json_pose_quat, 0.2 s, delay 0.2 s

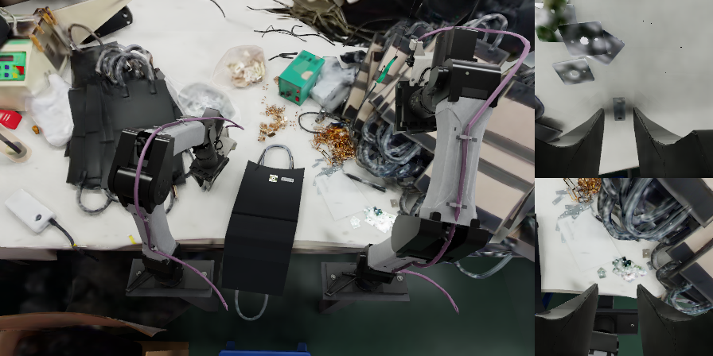R 278 -303 314, 47 0 -88, 0 -100 0, 36. L 277 199 13, -2 0 -100, -50 -87 1, 27. Camera -163 -8 913, 46 2 -89, 2 -100 -1
{"right": {"position": [0.278, -0.303, 0.314], "rotation": [0.002, 0.970, 0.001, 0.243], "gripper": 0.036}, "left": {"position": [0.277, 0.199, 0.013], "rotation": [0.002, 0.966, -0.257, -0.008], "gripper": 0.027}}

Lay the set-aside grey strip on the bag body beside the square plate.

{"left": {"position": [0.276, 0.200, 0.001], "rotation": [0.001, 0.966, -0.257, -0.021], "gripper": 0.008}}
